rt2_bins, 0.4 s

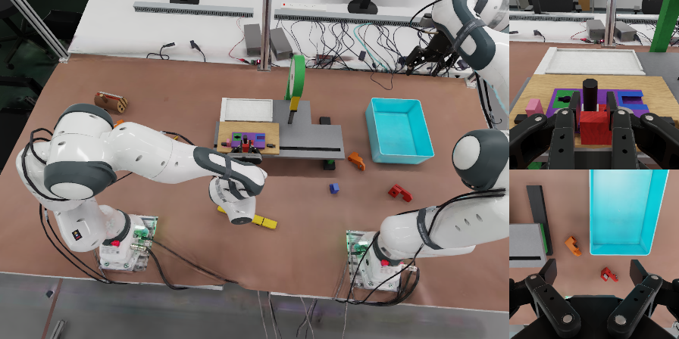R 549 -569 427, -8 -1 -100, 3 -100 0, 87. L 351 42 210, 96 4 -27, 4 -100 1, 29. Camera -163 -22 1113, 41 2 -91, 7 -100 1

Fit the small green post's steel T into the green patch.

0 128 128 128 128 128 128 0 128 128 127 128 128 128 173
